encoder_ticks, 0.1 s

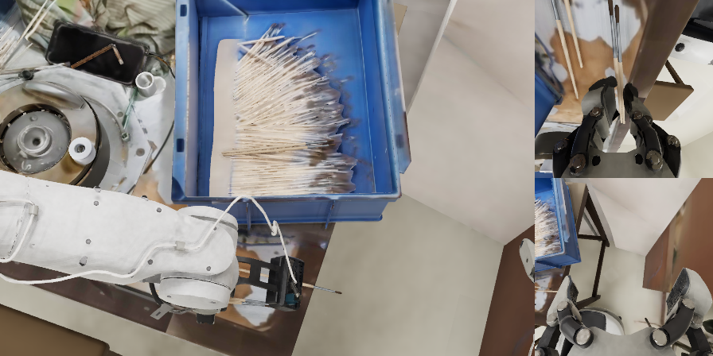R joints -68 -40 80 -134 -50 31 76, 455 -249 290, 79 11 -60, 14 -99 1, 120. L joints -1 -52 26 -109 17 -1 -62, 308 148 50, -1 0 -100, -97 -23 1, 7. Camera 179 22 1008, 32 11 -94, 33 -95 0
1279,1588,2959,519,1482,2399,2912,120,2035,1452,2345,805,2245,2036,1340,7

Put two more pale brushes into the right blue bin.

1279,1588,2959,519,1482,2399,2912,120,1996,1449,2289,818,2211,2019,1284,0
